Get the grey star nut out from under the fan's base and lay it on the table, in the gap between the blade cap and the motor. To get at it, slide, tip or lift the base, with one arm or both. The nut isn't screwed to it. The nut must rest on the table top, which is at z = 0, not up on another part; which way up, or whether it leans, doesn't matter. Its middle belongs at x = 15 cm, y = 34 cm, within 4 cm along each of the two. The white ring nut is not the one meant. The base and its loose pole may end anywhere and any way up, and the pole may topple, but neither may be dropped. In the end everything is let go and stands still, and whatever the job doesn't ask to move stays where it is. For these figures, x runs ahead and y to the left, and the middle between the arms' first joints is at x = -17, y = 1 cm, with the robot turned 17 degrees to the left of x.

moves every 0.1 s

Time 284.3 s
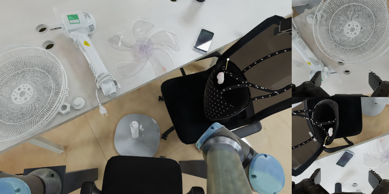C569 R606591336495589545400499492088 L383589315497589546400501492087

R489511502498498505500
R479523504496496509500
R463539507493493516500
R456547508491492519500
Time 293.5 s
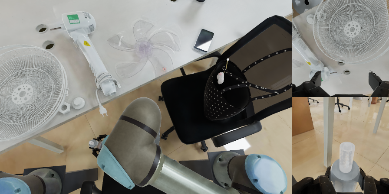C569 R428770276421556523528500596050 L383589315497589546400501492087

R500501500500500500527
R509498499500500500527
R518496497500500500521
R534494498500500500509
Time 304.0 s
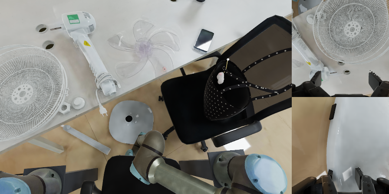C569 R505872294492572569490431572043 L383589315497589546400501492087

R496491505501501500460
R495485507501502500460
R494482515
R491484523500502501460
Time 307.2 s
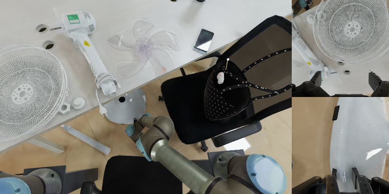C569 R492870337484566574486425565033 L383589315497589546400501492087

R502500500500500500516
R499500502501500500511
R500500500
hold
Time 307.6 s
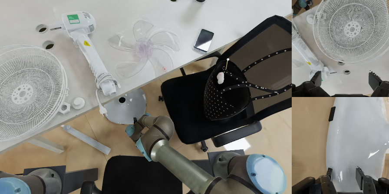C569 R492870337484565574486424564046 L383589315497589546400501492087

hold
hold
hold
R502491492
R503482484
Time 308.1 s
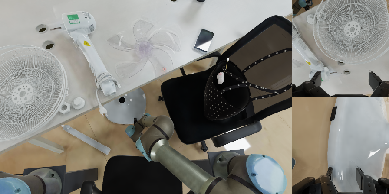C569 R493868336485566574486424564046 L383589315497589546400501492087

R504477476497505504507
R502480477495510507507
R501488477492516512512
R500494478491519514505
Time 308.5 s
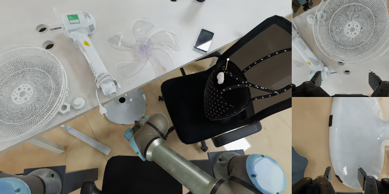C569 R494862327488569571502429570056 L383589315497589546400501492087

R499497479489522517510
R499497478489522517505
R498497479489522517510
R499498478489522516505
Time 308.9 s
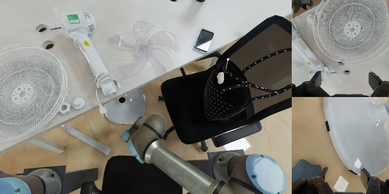C569 R494862319491576564536443574065 L383589315497589546400501492087

R499501479489523516510
R499503478489523516505
R499507478489522517509
R500509477488522517500
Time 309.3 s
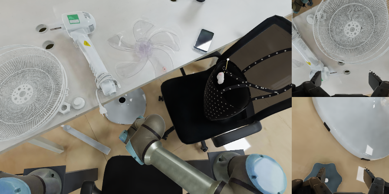C569 R493863311492583555566463566075 L383589315497589546400501492087

R499510479489522517509
R499510480489523516505
R500510479489522515508
R502511478489521515500
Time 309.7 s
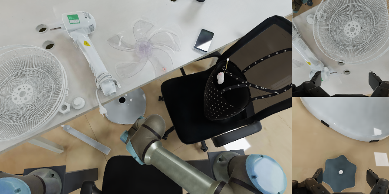C569 R493866303488588546587487547084 L383589315497589546400501492087

R502509482491517512506
R501507487493513510500
R502505492496507505500
R502503496499503502500
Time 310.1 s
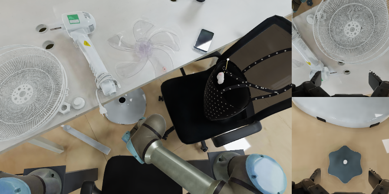C569 R493868299485590541594500535088 L383589315497589546400501492087

hold
hold
hold
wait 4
R500510505
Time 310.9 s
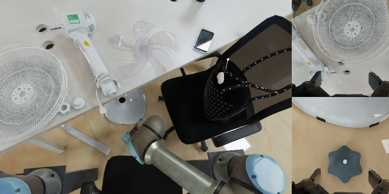C569 R493869299485590541594500534088 L383589315497589546400501492087

R499519510
R498523514
R497519514
R497513513
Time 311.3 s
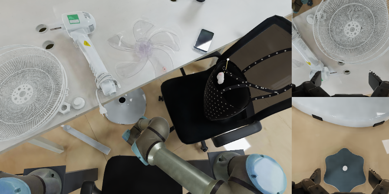C569 R492876304485590541594500534088 L383589315497589546400501492087

R497509512
R499504507499500500460
R500502503499500500460
R501500500499500500460
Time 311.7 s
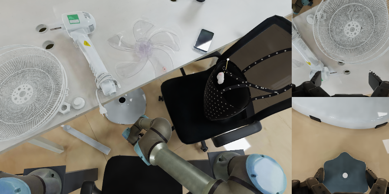C569 R491878306485590541594501534079 L383589315497589546400501492087

R500500500500500500460
R500500500500500500460
R500500500500500500460
R500486502495500498490
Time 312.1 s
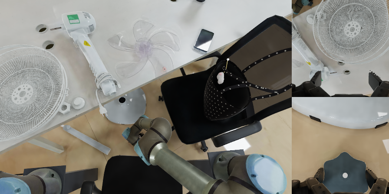C569 R491878306485590540594501534078 L383589315497589546400501492087

R499472503491500496490
R504454503488499492490
R507448501488498490490
R522440493490496483490
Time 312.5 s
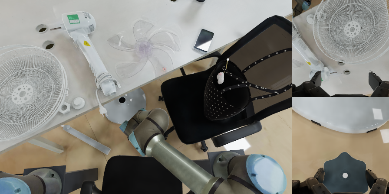C569 R494863305494596527593495536078 L383589315497589546400501492087

R531436488493494480490
R538431483495491477490
R538430482494491478490
R536429482494490478490
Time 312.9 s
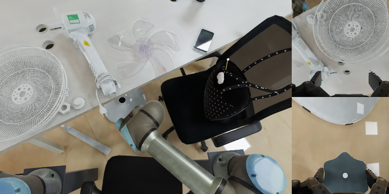C569 R508838299519596520585474546078 L383589315497589546400501492087

R535429483494491479490
R533428483494490480490
R532427483493490481490
R531426482492489482490
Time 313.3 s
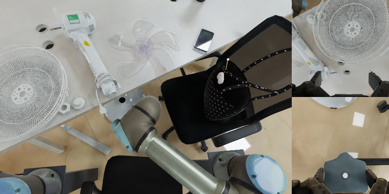C569 R520813293541590516569458559078 L383589315497589546400501492087

R530425482492489483490
R529425482492489484490
R527425482491489484490
R526425481490489484490
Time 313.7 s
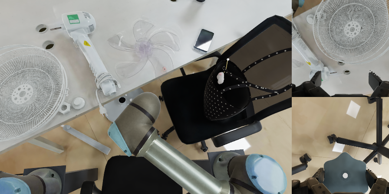C569 R531786286557581513551453572078 L383589315497589546400501492087

R525424480489489485490
R524424479489489486490
R522424479488489486490
R520424477486489487490
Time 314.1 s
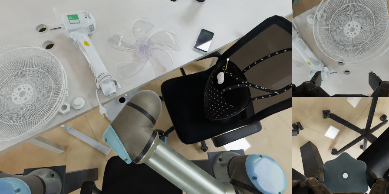C569 R540759278569571511531457584078 L383589315497589546400501492087

R518424475485489488490
R515424473484489490490
R513424473483489490490
R504424472481490493490
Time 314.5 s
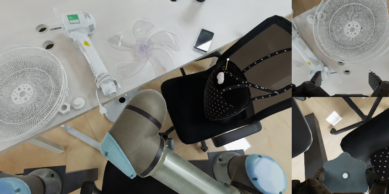C569 R545732268577563507514472595078 L383589315497589546400501492087

R497424471479491495490
R478429473478493502490
R465433476477494506490
R445446486479496514490
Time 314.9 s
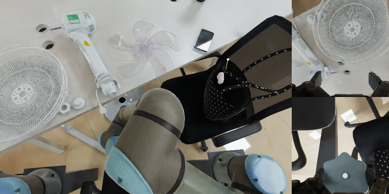C569 R537707259575566496506500600078 L383589315497589546400501492087

R435455492481497517490
R426466503485498521490
R425470508487499521490
R425473517490499523490
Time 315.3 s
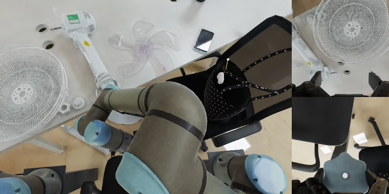C569 R511695260557580484500520598078 L383589315497589546400501492087

R425474520492499523490
R427474527494498523490
R428475530495498523490
R431475536496498523490
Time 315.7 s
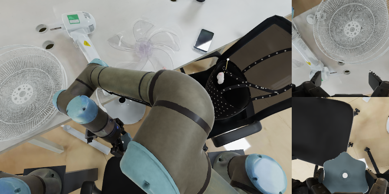C569 R484686269532592478491526596078 L383589315497589546400501492087

R433475539498498523490
R437475545500498522490
R440476549501498522490
R444477555502498521490
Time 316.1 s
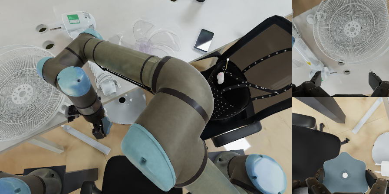C569 R461677285506597478482523596078 L383589315497589546400501492087

R447478558502498521490
R453480563504498520490
R458481566505498520490
R465484569507498518490
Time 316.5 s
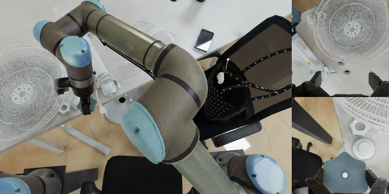C569 R444670308481597483475512596078 L383589315497589546400501492087

R469485570507499517490
R476488559506499514490
R481490549504499512490
R490495526502499506490
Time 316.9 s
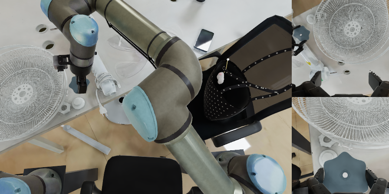C569 R435666328465593489472501596078 L383589315497589546400501492087

R496498512
hold
hold
hold
R498511503
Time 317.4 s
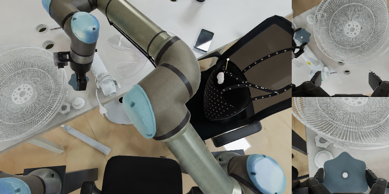C569 R435666330464593489472500596078 L383589315497589546400501492087

R496522506
R494533509
R495536509
R497535507
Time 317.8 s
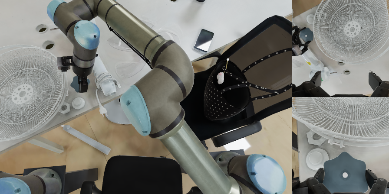C569 R433677332464593489472500596078 L383589315497589546400501492087

R498532504
R500524501
R500517501
R501511500
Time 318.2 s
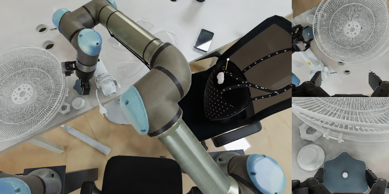C569 R432685333464593489472500596078 L383589315497589546400501492087

R501509501
R501506500500501500514
R500502501500501500510
R500501501500500500510
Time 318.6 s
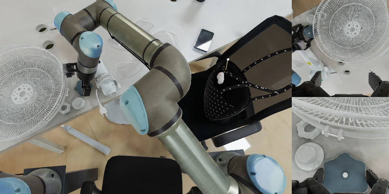C569 R433687333464593489473501596084 L383589315497589546400501492087

R500498501500500501507
hold
hold
R500497502
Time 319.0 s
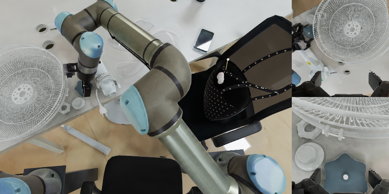C569 R433687333464593489473501596088 L383589315497589546400501492087

R500497501
R500498501
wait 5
R500488501501499500500
R500478501
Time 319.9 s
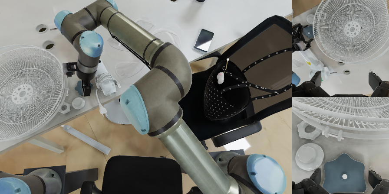C569 R433685333464593489473500596088 L383589315497589546400501492087

R501467499
R503465497
R507457494
R509451492
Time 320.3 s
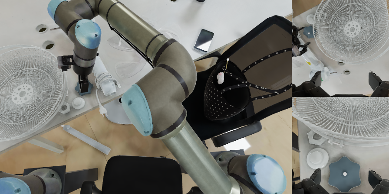C569 R434671332464593490472500596088 L383589315497589546400501492087

R510453491
R509461492
R506479496
R502491498
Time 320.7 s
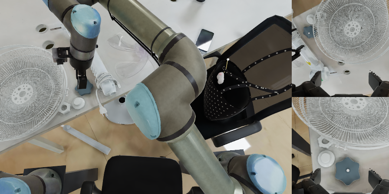C569 R437659330464593490472500596088 L383589315497589546400501492087

hold
hold
hold
hold
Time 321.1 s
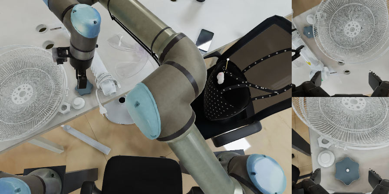C569 R437659330464593490472500596088 L383589315497589546400501492087

hold
hold
hold
hold
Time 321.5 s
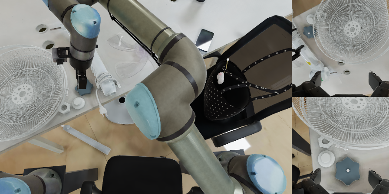C569 R437659329464593490472500596088 L383589315497589546400501492087

hold
hold
hold
hold
